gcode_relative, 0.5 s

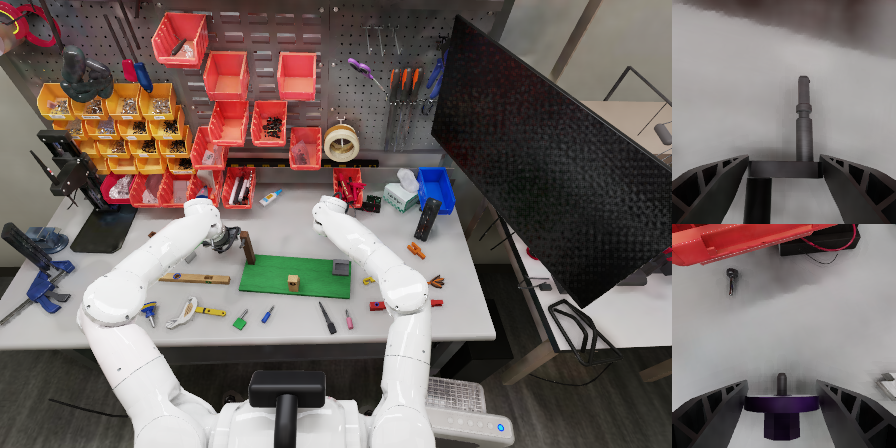R 665 -111 56, 48 -17 -86, -32 -95 1, 48. L 617 301 52, 41 6 -91, 28 -96 6, 49. Camera -81 -61 1046, 62 -2 -78, 0 -100 3

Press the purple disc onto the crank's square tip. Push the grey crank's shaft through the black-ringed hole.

T1 G91 G1 X-0.3 Y0.0 Z1.0 A0.1 B-0.1 C0.0 S4.7
T2 G91 G1 X-68.7 Y19.1 Z12.0 A-10.5 B-2.3 C-2.5 S5.8
